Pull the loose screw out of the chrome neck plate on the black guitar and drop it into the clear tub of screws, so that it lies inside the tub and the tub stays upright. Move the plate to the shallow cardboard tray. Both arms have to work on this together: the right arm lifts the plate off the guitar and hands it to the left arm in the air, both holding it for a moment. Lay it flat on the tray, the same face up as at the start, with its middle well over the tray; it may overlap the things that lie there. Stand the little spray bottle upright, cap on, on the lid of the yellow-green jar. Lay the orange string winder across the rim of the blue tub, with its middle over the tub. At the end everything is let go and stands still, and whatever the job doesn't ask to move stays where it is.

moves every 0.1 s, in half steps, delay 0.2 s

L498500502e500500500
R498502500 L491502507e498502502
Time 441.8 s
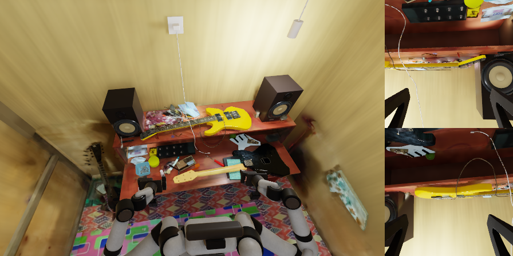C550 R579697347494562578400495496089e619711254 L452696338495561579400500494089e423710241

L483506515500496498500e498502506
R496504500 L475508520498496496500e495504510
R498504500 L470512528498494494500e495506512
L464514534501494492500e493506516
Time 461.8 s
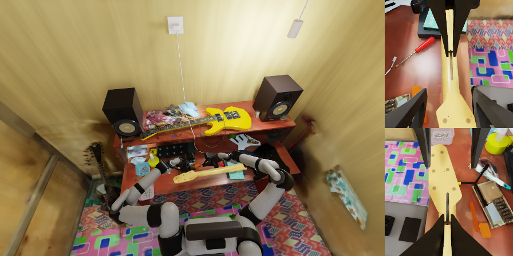C550 R520745377422560484479499598007e603667323 L507740374578561514518500402039e420696295

L520516507
L513516509
L511516509
L510514507
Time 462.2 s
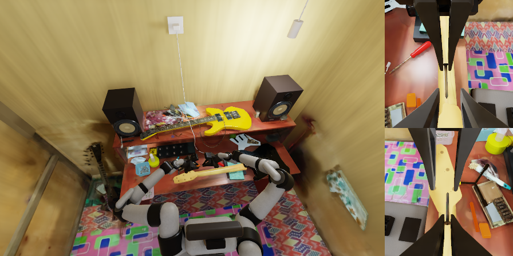C550 R520745377422560484479499598007e603667323 L513742374579560513517499401023e422700297

L508514507
L508514507
L506514506
L504510506
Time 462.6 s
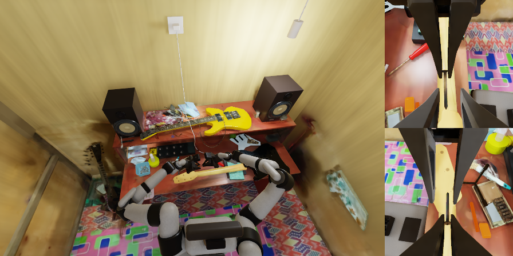C550 R520745377422560484479499598007e603667323 L516744375579560513517499401023e423702299

L498508506
L496506506
L494506506
L494506506
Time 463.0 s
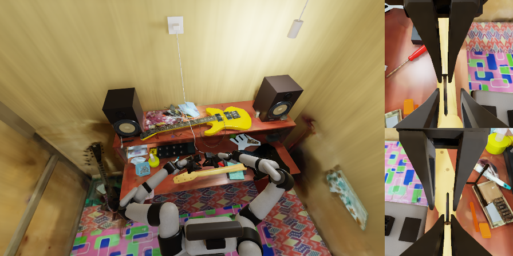C550 R520745377422560484479499598007e603667323 L517745375579560513517499401023e424703299

L494504506
L498502502
hold
hold
L500500502500500502477
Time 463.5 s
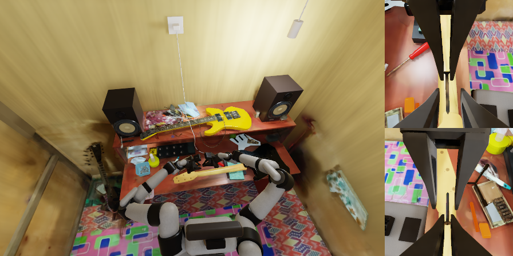C550 R520745377422560484479499598007e603667323 L517746375578561513517499402023e424703299

L500500502500500502477
L500500500500500500490
hold
hold
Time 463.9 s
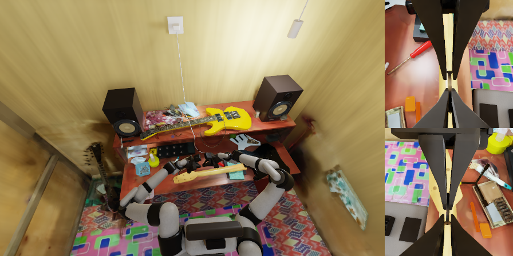C550 R520745376422560484479499598007e603667323 L516746376578561514518499402003e424703299

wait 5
R500500500500500502540
R500500500500500502540
R500500502500500500540
R502500502500500500531
R502502500498500500518
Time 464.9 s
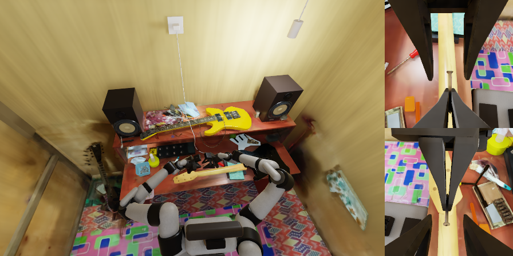C550 R520744377422560484479499598048e603667323 L516746375578561514518499402003e424703299

R500502500500500500508
hold
hold
hold
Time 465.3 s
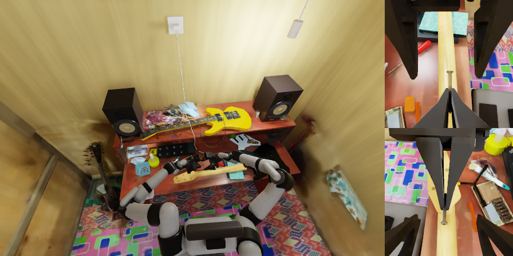C550 R520745377422560484480499598065e603667322 L516746375578561513518499402003e423702299

R518488503 L476486496
R538476507 L453474491500502502497
R555482514503502492500 L431488489502502506497
R559490516505500484500 L429510487501504508497
R559504514503500480500 L429520483501504508497
R559512516506500478500 L429526481501504510497
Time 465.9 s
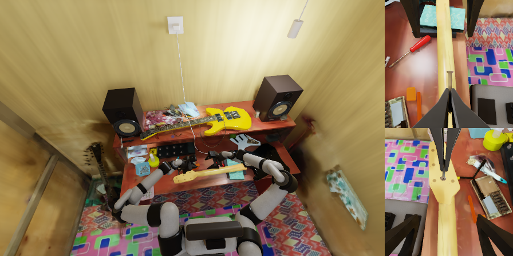C550 R529743379425564485480499598065e605666320 L506744373577563511515499401003e420697294

R559518516506500476500 L425528481501504510497
R561516516506500476500 L427524483499504510497
R561516516506500476500 L425526485499504510497
R559516518506500476500 L423526486501504512497
